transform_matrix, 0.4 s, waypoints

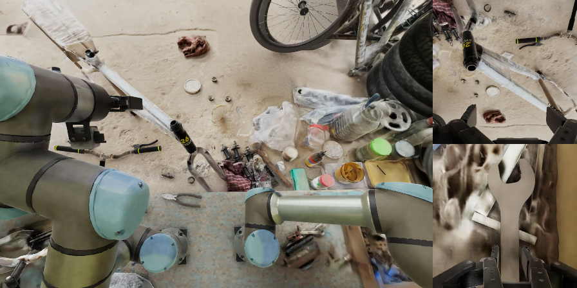R 13 -924 232, -1 17 -99, 100 3 0, 33. L 370 225 692, 49 -3 -87, 1 100 -3, 88. Camera 77 1 1135, 38 -4 -93, -4 -100 3
right matrix: -0.029 1.000 -0.006 0.013 0.985 0.029 0.169 -0.924 0.169 -0.001 -0.986 0.232; gripper: 0.033
left matrix: -0.871 0.010 0.491 0.370 -0.005 1.000 -0.029 0.225 -0.491 -0.028 -0.870 0.692; gripper: 0.088

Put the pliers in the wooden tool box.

right matrix: -0.028 1.000 -0.005 0.012 0.985 0.029 0.171 -0.924 0.171 0.000 -0.985 0.297; gripper: 0.058
